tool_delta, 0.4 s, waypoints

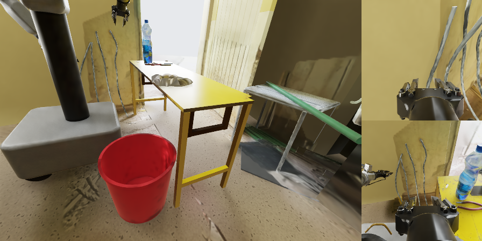R -384 -52 1091, -40 63 66, 88 8 46, 41. L -893 228 1386, -3 49 87, 99 11 -3, 41. Camera 199, 4 47 88, 100 -7 0

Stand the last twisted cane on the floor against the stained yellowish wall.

R500500500500500500501 L509504417500500500501
